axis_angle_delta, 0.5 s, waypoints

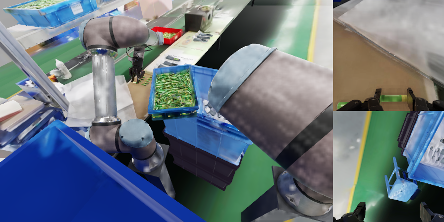R 373 -361 405, 45 2 -89, -1 100 2, 88. L 537 619 18, -57 14 -81, 25 97 -1, 44. Camera -269 31 670, 62 30 -73, 29 -95 -14

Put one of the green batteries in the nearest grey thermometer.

left position: -0.2 -1.5 3.2; rotation: 0.17 -0.98 0.00 0.2; gripper: 0.4
